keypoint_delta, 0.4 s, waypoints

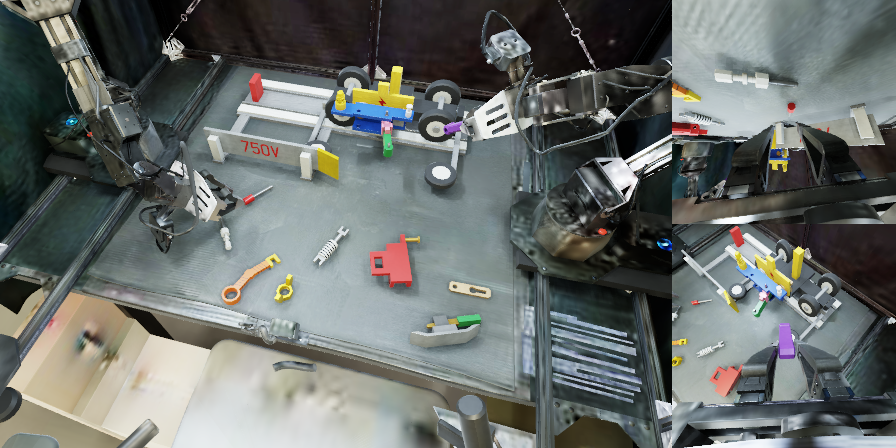R 232 495 577, -37 70 61, 86 1 51, 21. L -211 650 546, 51 76 40, -67 5 74, 32. Camera 708, -1 81 59, 100 1 0

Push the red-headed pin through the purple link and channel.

R499504501516501509489499493 L498521508490495511486503520
